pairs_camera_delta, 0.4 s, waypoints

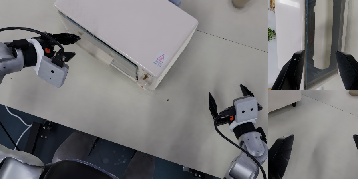R 243 8 768, -22 -81 54, 97 -26 0, 82. L -140 -99 670, 69 -25 68, -38 67 64, 44. Camera 822, 0 -19 -98

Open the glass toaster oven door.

L: position x=+10 y=-12 z=+29 rotation rx=-0.5 ry=-0.8 rz=+0.1 grip=-14
